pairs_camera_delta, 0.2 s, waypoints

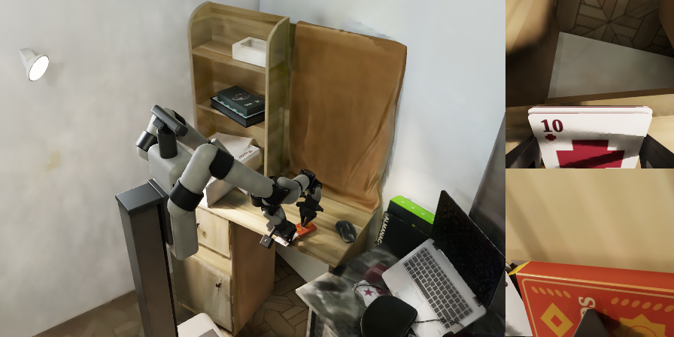R 208 229 1979, -29 87 40, 82 0 58, 0. L 127 277 1923, 21 64 74, -76 -37 54, 55. Camera 1335, 0 -83 -56

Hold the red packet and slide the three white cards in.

R: position x=-5 y=+3 z=+2 rotation rx=+0.1 ry=-0.5 rz=+0.6 | L: position x=+4 y=+2 z=+0 rotation rx=-0.6 ry=-0.3 rz=+0.0 grip=-6
